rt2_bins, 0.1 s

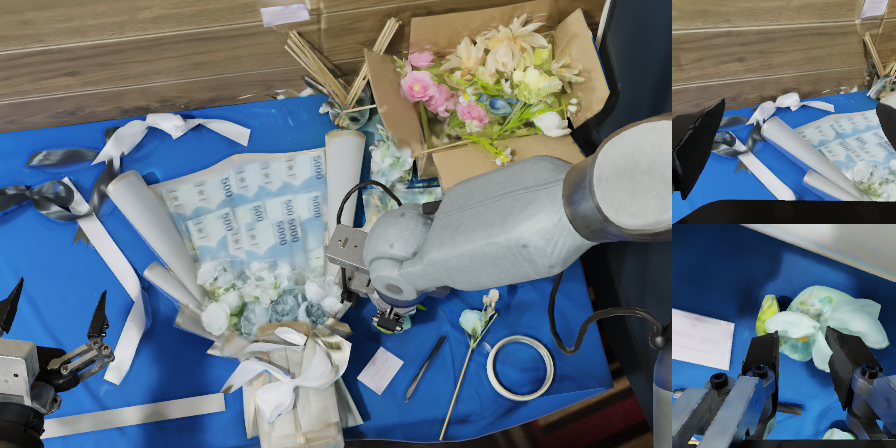R 386 -61 20, 0 0 -100, 85 -53 0, 26. L 422 323 278, 92 -28 -26, -29 -96 0, 92. Camera 125 65 1182, 33 -6 -94, -17 -99 0

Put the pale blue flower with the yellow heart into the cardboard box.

0 128 128 128 127 128 127 255 128 128 128 128 128 128 0
